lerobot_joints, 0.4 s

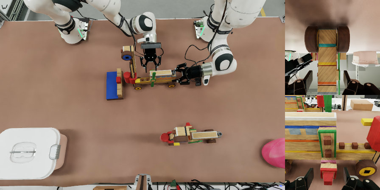R joints 44 47 37 -107 -104 105 139, 335 68 61, 86 5 -51, 7 -100 3, 63. L joints -32 26 18 -143 -106 102 -14, 392 199 97, 6 -97 -25, 100 6 1, 64. Camera 830 28 933, -35 -2 -94, 0 100 -2
{"right_j1.pos": 44.1, "right_j2.pos": 47.1, "right_j3.pos": 36.7, "right_j4.pos": -107.1, "right_j5.pos": -103.9, "right_j6.pos": 104.6, "right_j7.pos": 138.8, "right_grip.pos": 71, "left_j1.pos": -32.1, "left_j2.pos": 25.7, "left_j3.pos": 17.9, "left_j4.pos": -143.5, "left_j5.pos": -106.2, "left_j6.pos": 101.6, "left_j7.pos": -13.6, "left_grip.pos": 71}

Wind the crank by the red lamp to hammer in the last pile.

{"right_j1.pos": 44.1, "right_j2.pos": 47.1, "right_j3.pos": 36.7, "right_j4.pos": -107.1, "right_j5.pos": -103.9, "right_j6.pos": 104.6, "right_j7.pos": 138.8, "right_grip.pos": 67, "left_j1.pos": -32.1, "left_j2.pos": 25.6, "left_j3.pos": 17.9, "left_j4.pos": -143.7, "left_j5.pos": -106.2, "left_j6.pos": 101.6, "left_j7.pos": -13.6, "left_grip.pos": 66}
